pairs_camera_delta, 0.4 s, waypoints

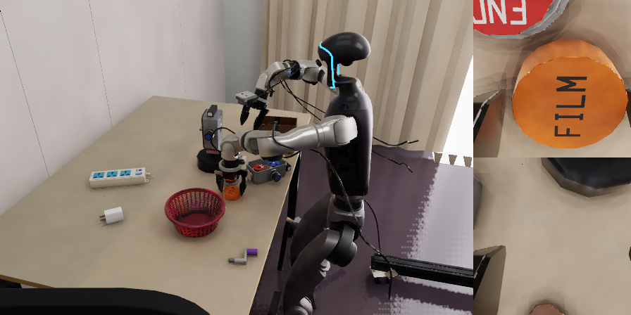R 43 -115 1408, -37 91 18, -62 -38 69, 65. L -16 107 1263, 1 86 51, 94 16 -29, 63. Camera 756, 0 -86 -51

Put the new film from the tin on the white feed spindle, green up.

R: position x=+0 y=+0 z=+0 rotation rx=+0.0 ry=+0.2 rz=+0.0 grip=+1 | L: position x=-2 y=-72 z=-7 rotation rx=+0.1 ry=+6.1 rz=+3.5 grip=-1
